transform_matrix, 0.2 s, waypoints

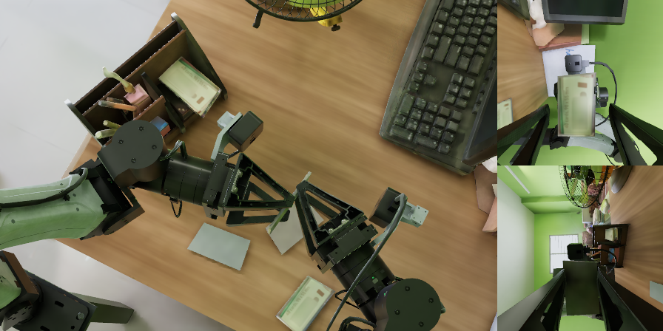R 283 -88 210, 49 87 -1, -3 0 -100, 46. L 258 -64 213, 16 -99 -1, 1 -1 100, 83. Camera 109 -93 947, 24 11 -97, 43 -90 0
right matrix: 0.870 -0.026 0.493 0.283 -0.493 0.000 0.870 -0.088 -0.023 -1.000 -0.013 0.210; gripper: 0.046
left matrix: 0.987 0.005 0.158 0.258 0.158 -0.006 -0.987 -0.064 -0.004 1.000 -0.006 0.213; gripper: 0.083

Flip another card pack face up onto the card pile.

right matrix: 0.870 -0.027 0.493 0.283 -0.493 0.000 0.870 -0.088 -0.023 -1.000 -0.013 0.210; gripper: 0.042
left matrix: 0.983 0.014 0.184 0.261 0.184 -0.008 -0.983 -0.063 -0.012 1.000 -0.011 0.212; gripper: 0.084
